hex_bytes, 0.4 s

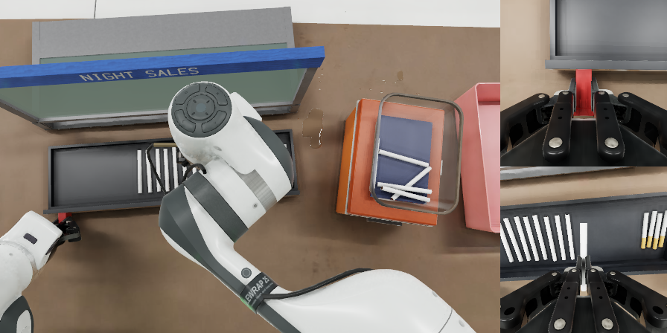R -58 755 122, -3 100 -2, 100 3 0, 7. L -383 833 2, -3 94 34, 100 0 9, 18. Camera 877, 2 99 15, 100 -2 0

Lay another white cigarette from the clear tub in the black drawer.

7F67CE9FE7EC7D774BFFF800800800800800800FFF
